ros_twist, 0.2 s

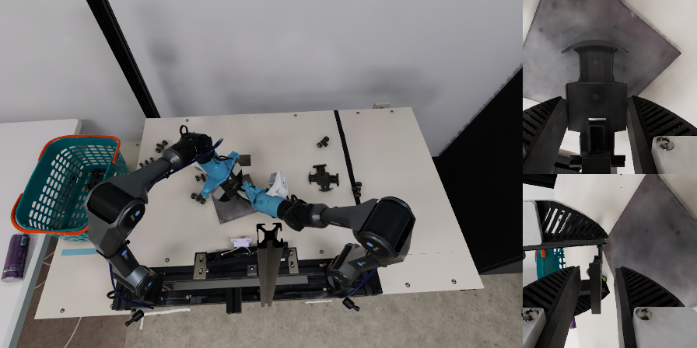R 246 2 230, 57 64 -51, -22 -48 -85, 30. L 267 27 213, -6 -29 -95, 79 -60 14, 49. Camera -172 -49 1061, 50 -2 -86, -5 -100 -1

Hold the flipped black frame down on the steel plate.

right_twist: {linear: {x: 0.003, y: -0.003, z: 0.000}, angular: {x: -0.02, y: -0.02, z: -0.01}}
right_gripper: {position: 0.032}
left_twist: {linear: {x: 0.000, y: 0.000, z: 0.000}, angular: {x: 0.00, y: 0.00, z: 0.00}}
left_gripper: {position: 0.036}
